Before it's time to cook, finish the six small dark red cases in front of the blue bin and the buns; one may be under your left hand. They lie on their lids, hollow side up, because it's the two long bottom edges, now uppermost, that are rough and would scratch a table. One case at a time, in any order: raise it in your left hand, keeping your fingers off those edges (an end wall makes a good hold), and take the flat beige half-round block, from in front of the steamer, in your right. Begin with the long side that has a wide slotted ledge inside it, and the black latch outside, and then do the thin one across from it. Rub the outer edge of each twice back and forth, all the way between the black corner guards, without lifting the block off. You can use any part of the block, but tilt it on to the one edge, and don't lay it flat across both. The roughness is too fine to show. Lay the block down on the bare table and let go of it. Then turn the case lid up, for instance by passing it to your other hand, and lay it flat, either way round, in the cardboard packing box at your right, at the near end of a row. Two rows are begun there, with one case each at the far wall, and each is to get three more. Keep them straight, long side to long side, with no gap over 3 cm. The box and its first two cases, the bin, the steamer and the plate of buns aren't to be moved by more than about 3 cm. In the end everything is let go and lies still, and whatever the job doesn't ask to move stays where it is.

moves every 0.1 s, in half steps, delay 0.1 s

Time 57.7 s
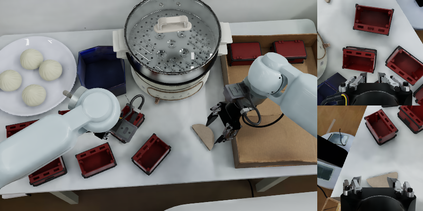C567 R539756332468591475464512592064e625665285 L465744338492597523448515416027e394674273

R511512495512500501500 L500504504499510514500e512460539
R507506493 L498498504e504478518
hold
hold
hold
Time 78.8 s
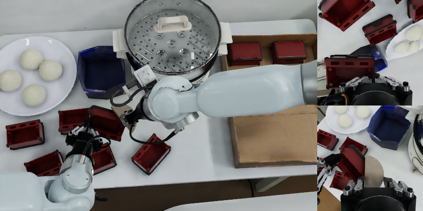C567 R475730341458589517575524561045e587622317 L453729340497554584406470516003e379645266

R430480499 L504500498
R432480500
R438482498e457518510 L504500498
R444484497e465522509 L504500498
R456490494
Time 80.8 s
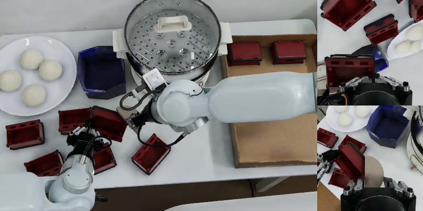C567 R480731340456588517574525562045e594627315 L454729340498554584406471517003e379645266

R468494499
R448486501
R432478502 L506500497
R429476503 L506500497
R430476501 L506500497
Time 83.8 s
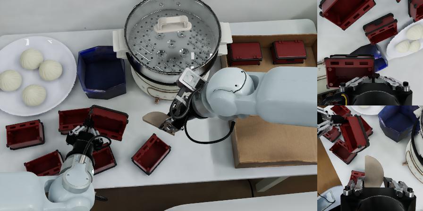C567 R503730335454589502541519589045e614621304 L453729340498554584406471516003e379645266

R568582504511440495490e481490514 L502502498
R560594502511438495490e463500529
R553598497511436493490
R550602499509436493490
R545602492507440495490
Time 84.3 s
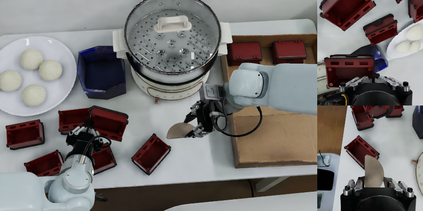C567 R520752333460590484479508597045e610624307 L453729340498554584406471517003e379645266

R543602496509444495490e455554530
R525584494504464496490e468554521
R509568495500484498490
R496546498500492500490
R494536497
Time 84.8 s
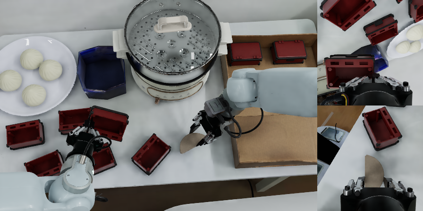C567 R527770332467592477453505588045e602632312 L454729340498554584406471517003e379645266

R494520497
R496508498
hold
hold
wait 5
R500500500500500500519
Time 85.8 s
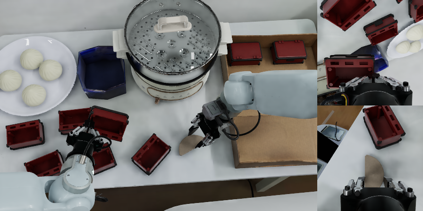C567 R526773332467592477452505588045e600635313 L454729340498554584406471517003e378645265

R500500500500500500519
R502480500500500500517 L508496497497502490499
R506462501500500500506 L517492494494504479499
R506426501500502504500 L527480492490508461499
R504402500499504508500 L539474490485512446499
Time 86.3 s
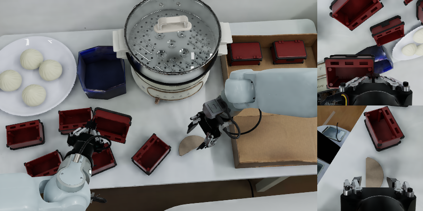C567 R526768331467591476452505587062e602632312 L457729338508558581404483521003e376643261

R490382499496506518527 L537466491484512438499
R478372498493506528527e575472447 L541466492482512436499
R468370495491508535519e580494441 L535468495482512436499
R461374492490512541505 L537468495482512436499e491504449
R459378490490510543500 L533474495482512438499e496512474
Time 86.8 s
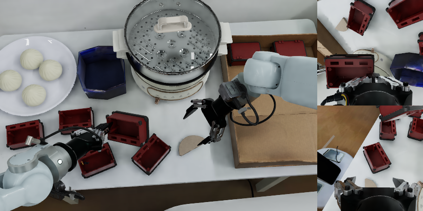C567 R520739329448581472454501589089e616625302 L470722334553554566416543532003e369638241

R459378488488510543500 L537478491480512436499
R455380488488510543500 L535482489478512436499
R453382486488510543500e542526458 L539484490478514438499
R442396480488508539500e529532471 L539486490480514438499
R432410474489508535500 L541486488480514438499
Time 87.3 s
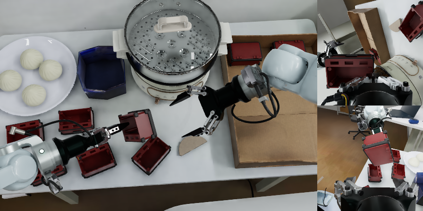C567 R507708326420552471463494593089e626627293 L481715330585522549462588528003e371644245

R430448471494504522500 L540490486479514442499
R436482474497500510500 L537490487479514444499e534574549
R448498477 L527496490484510458499e529564533
R460502478 L516502496490506473499
R477502486e493514507 L506500499495502487499
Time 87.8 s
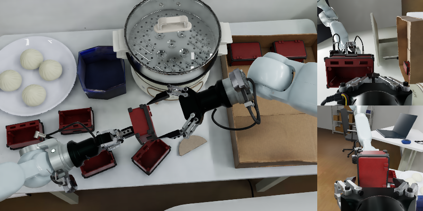C567 R492698322413539472466493594089e626631294 L491711327592485537510599514003e377657257

R489502489e498512502
R497500494498500500460
R498500496498500500460
R498500498500500500460
R498500498500500500460
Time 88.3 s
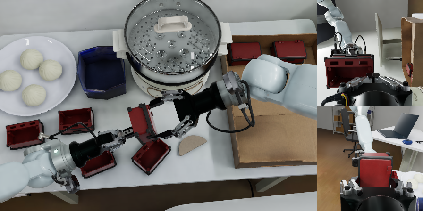C567 R490699321413539471466493594073e625632295 L492712327591483537513598512003e378659259

R500500498500500500460
R500500498500500500460
L500500500500500500524
L500500500500500500524
L480504494500500500519
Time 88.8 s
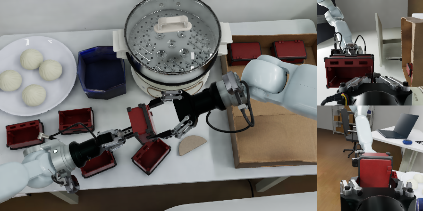C567 R490699321413539471466493594073e625632295 L491712327591483537513598512021e377658257

L463506488500500500505
R520498506 L445530483491496513500
R539494512 L440546478479494526500
R575502531503502490490 L462552478468490539500
R600512544506502478490 L491552485461486547500
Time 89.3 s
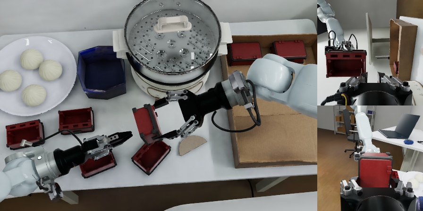C567 R495699321414540470464494593073e627631293 L481719323591500542499600502025e374653250

R617524555511504465490 L512544481459488546500
R621530558514504459490e528484462 L516542481459490546500
R623530558516502455490e523490468 L516544483461490547500e497490492
R621530558514502455490 L515544485461488547500e504502520
R617530557514502455490 L515544485461488547500
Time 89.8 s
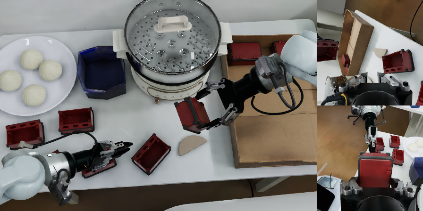C567 R528710333436573476463499593073e633626285 L480737319569561540455579458025e372645247

R619532555514502455490 L520544484461490547500
R620534553514504455490 L517546488461490549500
R620536553512506457490e502498496 L517550488459490548500
R618536553510508459490e500504500 L515546493464490545500
R614538553510510463490 L508544499468490543500e587530617
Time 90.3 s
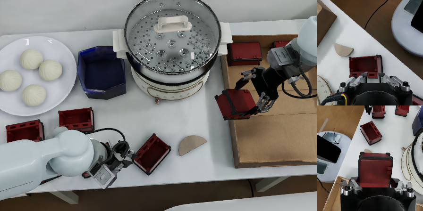C567 R559721346470595487467503594073e633623284 L483750314530594515436532430025e382649270

R614542551509512465490 L506534503475494532500e571526581
R616542553507514465490 L508526503482494520500
R615542557507518467490 L498514504493496511500
R613542557507518469490 L500504504
R608544550505520472490 L498502502
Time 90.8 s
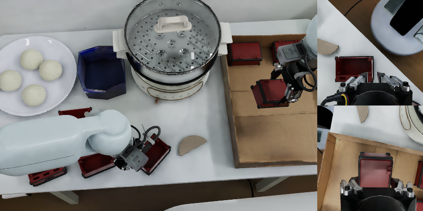C567 R588733360499600496481504598073e631623286 L484755314513599503435511425025e394652285

R600542548504520474490e486524523
R573532535504514480490e488524517
R546524522503510490490
R521512514500506496490
R507502507
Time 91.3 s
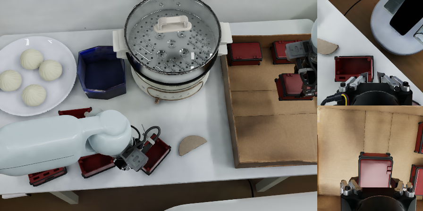C567 R604740367512599498492503600073e629626290 L484755314513599503435511425025e394652285

hold
hold
hold
R504508518500500496490
R513518535
R524536563501500490490
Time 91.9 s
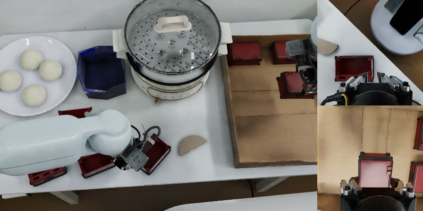C567 R606741371514599498493503600073e624629295 L484755314513599503435511425025e395652285

R534548584501502486490
R533562598502500484490
R533572602502500484490
R519576572501500488490
R504574543501500494490
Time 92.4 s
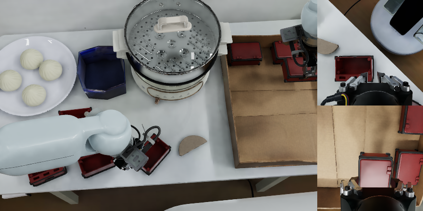C567 R616755393526597500494502600073e607640308 L484755314513599503435511425025e396652287

R498562516 L508510497499500510500
R500550504 L517520494498498520500
R496540500 L523532492496500518500
R498534500 L515544495499500514500
R498522500 L504544496499500508500
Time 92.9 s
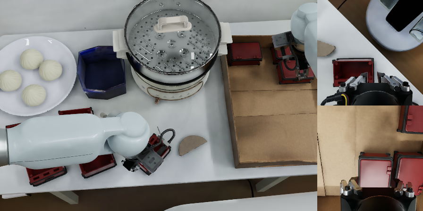C567 R616766395526596500494502600073e597651312 L487759313502600503435503424025e403654292

R498512500 L503536492
R498504502500500500514 L498526498e501530490
R498502502500500500511 L500522496e501530490
R492482499500500500509 L502514496
R488464497 L500508498
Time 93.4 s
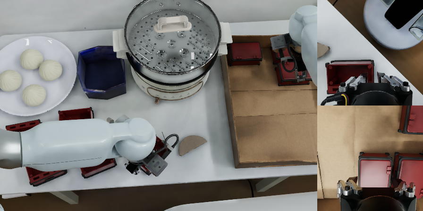C567 R616768394527596499495502600082e596652312 L487767313499600502435501424025e407660293

R471434483500496502500 L502504500500500500476
R459418468500494504500e583426468 L502504498500500500476
R435426442497488510500e593432454 L502502498498500500485
R417442426498486516500
R412454411497482516481 L500484498e493506493
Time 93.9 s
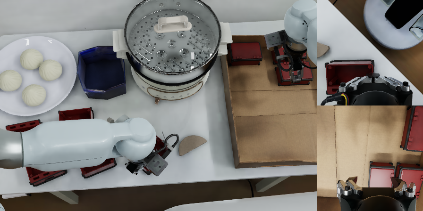C567 R603754385523597499489504599082e610639307 L488767313499600502435501424003e407660293

R414456412495482516481 L500464496e487496493
R412460411494484518486 L504430500500502496499
R406464413494484518500 L502406504502504496499
R402476414494484522500 L479412532516526503499
R397486416494484524500e529512471 L459430550527548509499
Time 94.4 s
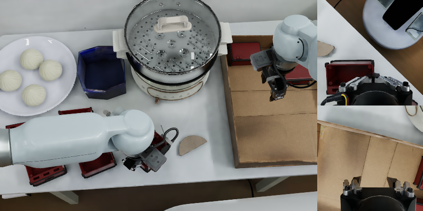C567 R580746363509600496474506596064e623632297 L486754314499600503432502427003e403654292

R397504422491484527500e520526478 L443452551535552517499
R393520422487484529500 L438468544540548524499
R394542430485486533500 L440476535540546528499
R391556440485488535500 L441476531539542530499
R397570446483490535500 L441476529539542532499e507450509
